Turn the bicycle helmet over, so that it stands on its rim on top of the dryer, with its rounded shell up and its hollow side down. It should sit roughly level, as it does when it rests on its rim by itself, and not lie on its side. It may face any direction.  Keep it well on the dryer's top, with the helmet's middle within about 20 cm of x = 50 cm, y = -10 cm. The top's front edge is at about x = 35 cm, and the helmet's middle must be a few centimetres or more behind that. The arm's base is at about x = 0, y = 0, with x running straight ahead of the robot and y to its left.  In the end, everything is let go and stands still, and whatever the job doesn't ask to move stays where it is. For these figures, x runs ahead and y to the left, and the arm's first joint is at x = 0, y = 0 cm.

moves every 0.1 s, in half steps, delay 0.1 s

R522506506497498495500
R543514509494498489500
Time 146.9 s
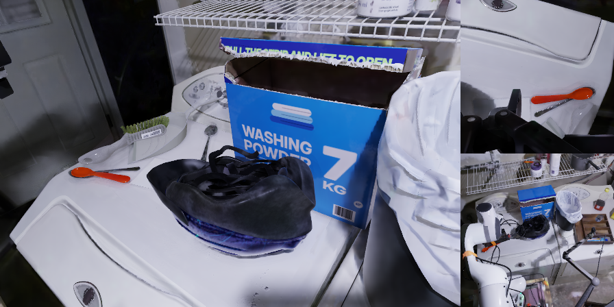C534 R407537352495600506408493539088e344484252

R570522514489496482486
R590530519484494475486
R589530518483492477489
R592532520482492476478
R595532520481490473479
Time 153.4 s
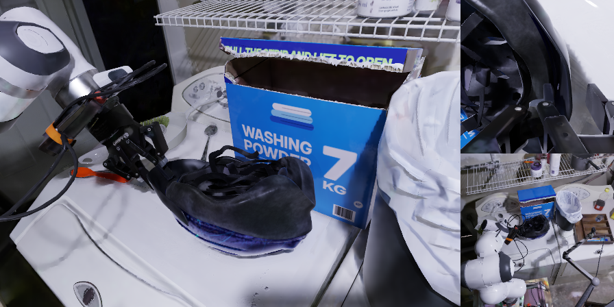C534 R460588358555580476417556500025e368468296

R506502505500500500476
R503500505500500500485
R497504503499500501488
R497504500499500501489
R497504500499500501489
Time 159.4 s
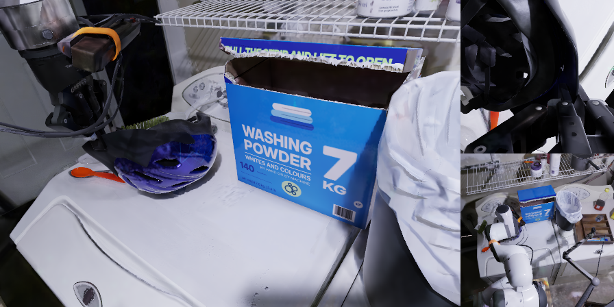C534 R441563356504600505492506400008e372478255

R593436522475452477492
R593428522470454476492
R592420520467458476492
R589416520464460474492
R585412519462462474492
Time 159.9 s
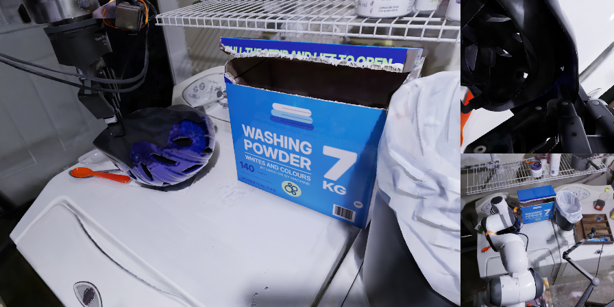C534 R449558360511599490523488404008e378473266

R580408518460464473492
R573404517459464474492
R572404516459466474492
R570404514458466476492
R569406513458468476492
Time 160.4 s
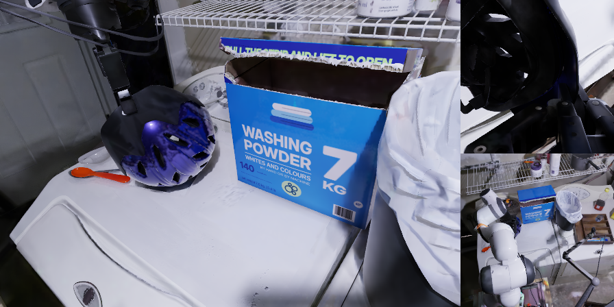C534 R455549362522593470544463419008e380470280

R567410512456470477492
R566412513453470477492
R566420510453470477492
R564424509453472477492
R561432506452474476492
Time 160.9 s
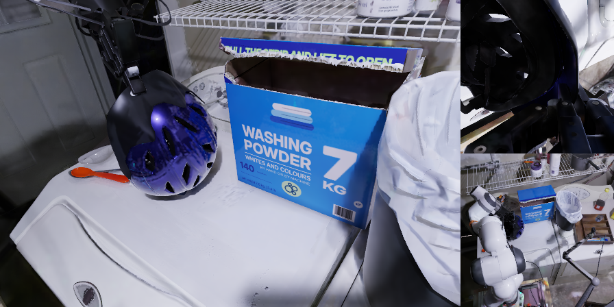C534 R460543364535580451557440443008e380468292

R557438502450476475492
R552446498450478469492
R546452493450478466492
R540460485452480460492
R533466481456482456492
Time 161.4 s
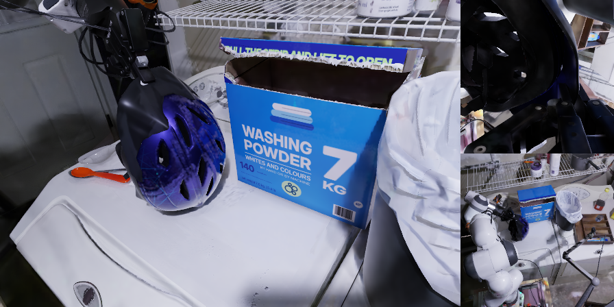C534 R464540364551558437555421473009e379469302

R527476473459484450491
R522484469464486444491
R521498468470486441491
R519510469472486438490
R521526470476486436490
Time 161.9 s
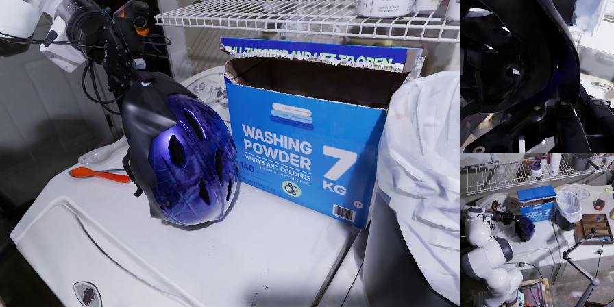C534 R465540360568526431534406498011e378469307

R524538473478484438490
R500500500500500500491
R500500500
R501492511506500505491
R506490508507500504491
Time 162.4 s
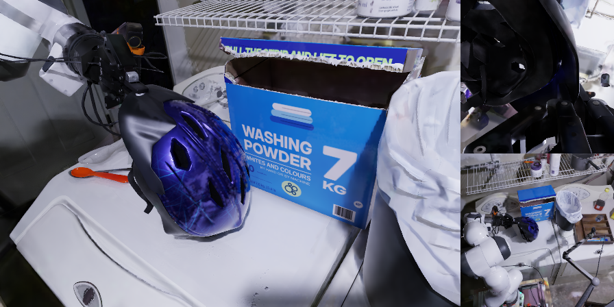C534 R462542358568520430531405504009e378470310

R509488508507498501491
R510488506508498500492
R512488508507498498492
R512488508507498498492
R512476508505500494492
R512466508505502488492
R513472506502506480492
R516478503498510469492
R520488502498514460492
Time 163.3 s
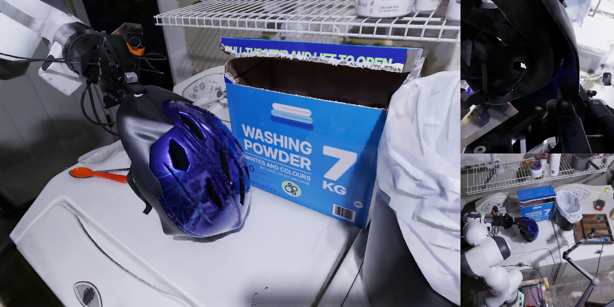C534 R461543357567518428530405504009e378470313

R526492504495516455492
R529496507494516452492
R533500508494516452492
R535502509494514452492
R535502509494514452492
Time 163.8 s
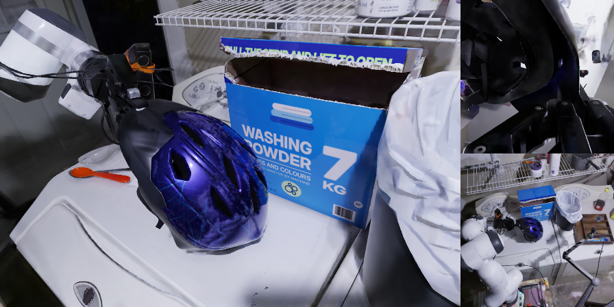C534 R463548355562500422511401509009e378475326

R533508511494514452492
R530510511496514453492
R528504514498510460492
R524502516500508467492
R521498519501504472492
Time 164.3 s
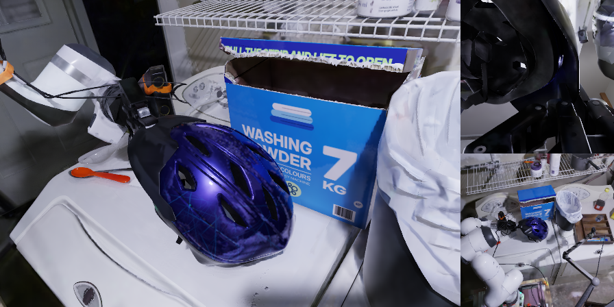C534 R465555353554484418494401514009e379483340

R519496517503504476492
R519496514503502479492
R519492514506502481492
R519494512506500484492
R519496512506500487492
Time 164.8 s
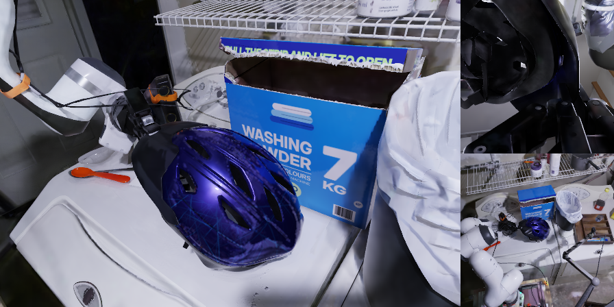C534 R465558354551480417488402517009e380487346

R520500510506498487492
R520498510508498488492
R520496510508498488492
R520494510508498491492
R520492510508498491492
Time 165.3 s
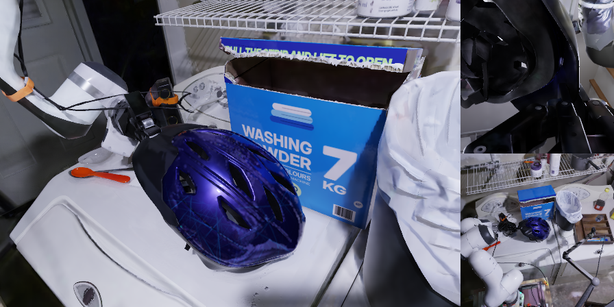C534 R465559354551478417486402518009e380489348

R520490510508498491492
R522490509508498491492
R520490510508498491492
R515492510505496494492
R508492509503496497492
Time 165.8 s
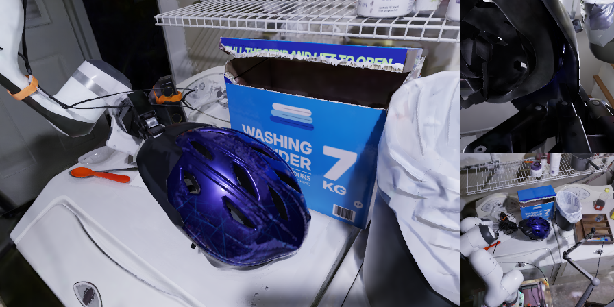C534 R467559354549480415484402514009e381489348

R503492508
R502494507
R502494504
R503494500
R503494497
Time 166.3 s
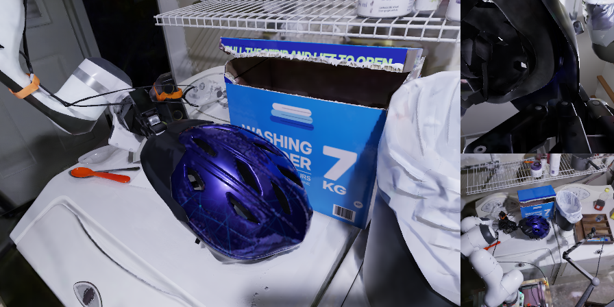C534 R467558356551480416483402513009e381489348

R501494496
R500496494
R498496496
R498496496
R498496496
R498496496
R497496497
R497496497
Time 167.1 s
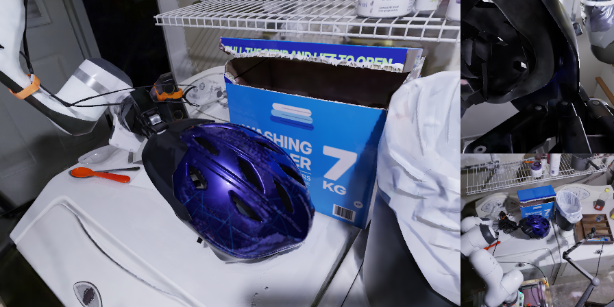C534 R468558356551479416483402513009e382489348

R497496497
R499496499
R499496499
hold
hold
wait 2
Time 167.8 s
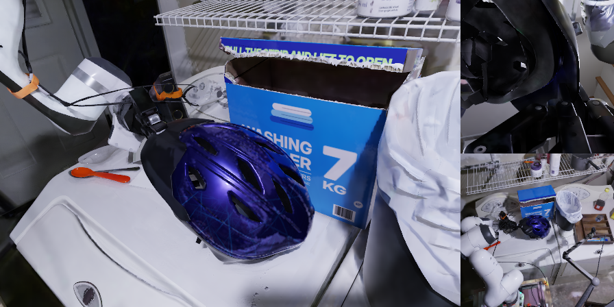C534 R467558355551480416483402513009e382488347

hold
hold
R486510509500500500514
R474518514501500501510
R459536522506496511525
R448556529513492522516
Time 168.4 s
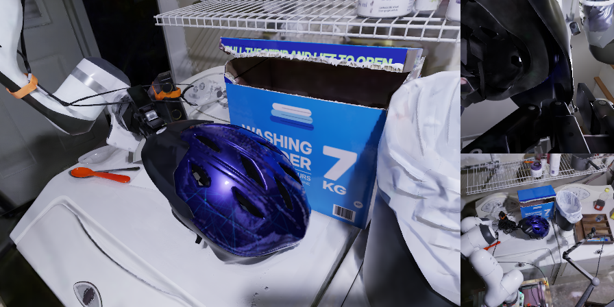C534 R466557357552479417483402514021e381488347

R446568524519488530524
R451574518525484535514
R461574511528484538521
R468572503531482541514
R472574499532484542517
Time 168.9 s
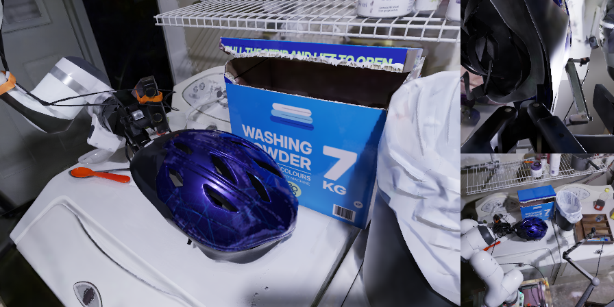C534 R459566362563494423497400505055e378484343

R473576497532484542510
R473582497534486543521
R473590497534488543513
R472600499531492541521
R472608499526498537511
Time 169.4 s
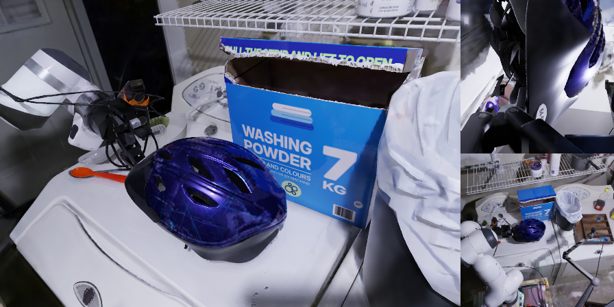C534 R456577363571519432517402491079e378478334

R472604502520502529510
R473600503514506520500
R478584504509506514500
R482576505508508509500
R478562510509510508500
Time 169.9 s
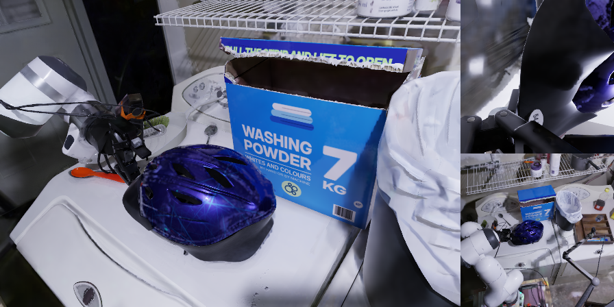C534 R453588363571529436527405488088e378478332

R472552513509510508500
R459542522510510506500
R449536530510510506500
R432524541509510505500
R418512547507510504500
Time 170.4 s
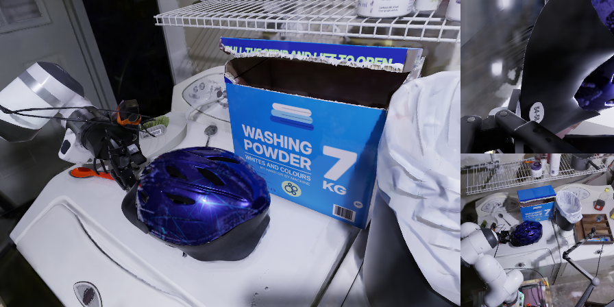C534 R448591365570531436529405487088e377478334

R418488547506510502500
R420468544506510502500
R437450535507512504500
R450436526509512505500
R465456515507512507500
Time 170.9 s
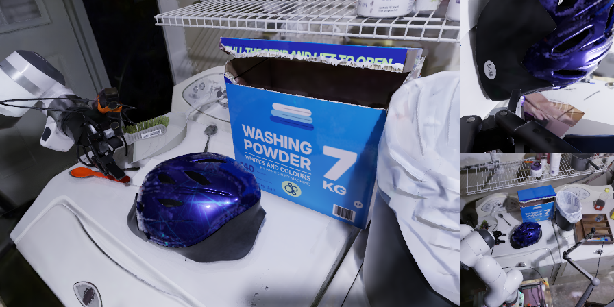C534 R437582371571528436526404487088e374478333

R476480508508510509500
R480504504505510510500
R482518502503508511500
R482524502502508510500
R482524502502508510500
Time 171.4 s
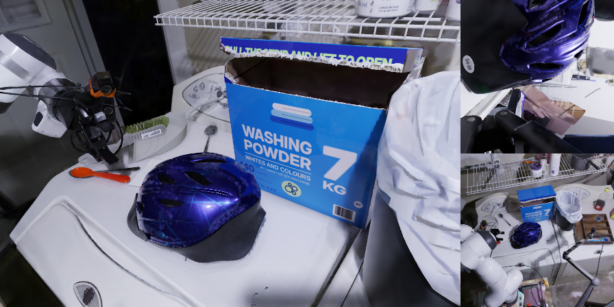C534 R436577372570530435527405485088e373476329

R486522506503506508500
R491518510503504505500
R496514513
R499512510
R502508507
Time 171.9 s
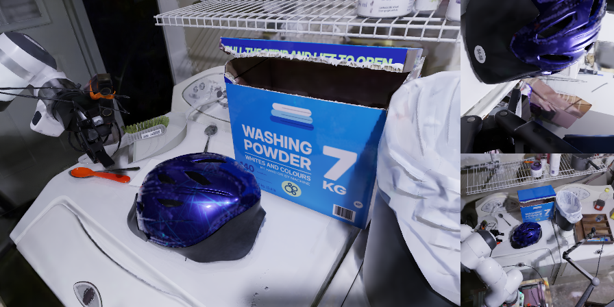C534 R434579372567533434529406483088e373476330

R503504503
hold
hold
hold
R503498497
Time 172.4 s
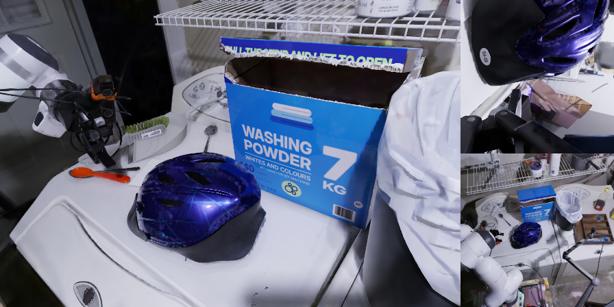C534 R434580373567533434530406483088e373477331

R503498497
R503498497
hold
hold
hold
